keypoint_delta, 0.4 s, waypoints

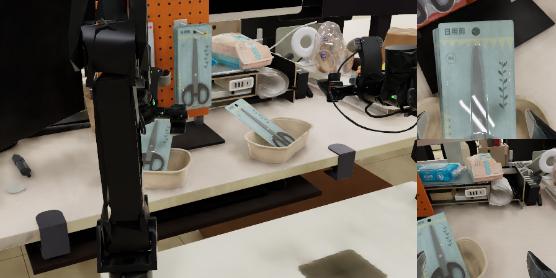R 278 347 1100, -48 13 87, 88 10 47, 88. L -119 420 999, 6 72 69, 100 0 -9, 89. Camera 517, 0 40 92, 100 0 0

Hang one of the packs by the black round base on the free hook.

R500500500496500498504501502 L501523508501498500501499501
